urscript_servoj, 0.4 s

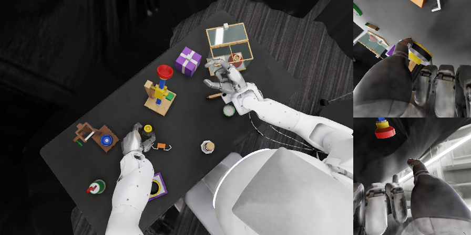R joints 3 -31 72 100 -85 -37 22, 477 -185 284, 67 72 15, -67 68 -30, 41, tips -48 -72 200, -46 -121 199, -22 -77 98, -3 -78 93, 16 -85 82. L joints 105 -30 -63 87 -33 -30 1, 505 123 73, 3 -48 -88, 97 21 -8, 57, tips -54 61 200, -56 129 199, -28 75 100, -8 77 94, 9 86 86. Camera 335 103 996, 14 -13 -98, -69 -72 0
servoj([0.0581, -0.5408, 1.2546, 1.7522, -1.4854, -0.6454, 0.3823]) # right
rq_move(147) # right
set_thumb([-0.048, -0.072, 0.200]) # right
set_index([-0.046, -0.121, 0.199]) # right
set_middle([-0.022, -0.077, 0.098]) # right
set_ring([-0.003, -0.078, 0.093]) # right
set_little([0.016, -0.085, 0.082]) # right
servoj([1.8392, -0.5178, -1.1031, 1.5169, -0.5834, -0.5294, 0.0186]) # left
rq_move(104) # left
set_thumb([-0.054, 0.061, 0.200]) # left
set_index([-0.056, 0.129, 0.199]) # left
set_middle([-0.028, 0.075, 0.100]) # left
set_ring([-0.008, 0.077, 0.094]) # left
set_little([0.009, 0.086, 0.086]) # left

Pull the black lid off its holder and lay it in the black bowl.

rq_move(144) # right
set_thumb([-0.048, -0.073, 0.200]) # right
servoj([2.0479, -0.8761, -1.3017, 1.9511, -0.6949, -0.8419, 0.0183]) # left
rq_move(138) # left
set_thumb([-0.054, 0.060, 0.200]) # left
